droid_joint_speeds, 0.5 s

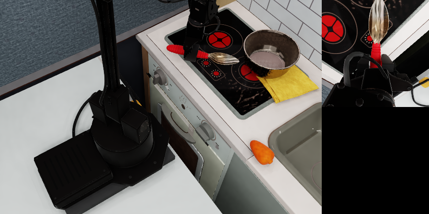R joints 23 6 38 3 45 67, 226 106 41, 0 1 -100, -72 -69 -1, 19. Camera -103 -287 570, 30 48 -83, 84 -54 0

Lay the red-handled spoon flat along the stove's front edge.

[-0.05, 0.01, 0.02, 0.01, -0.03, 0.21, 0.92]
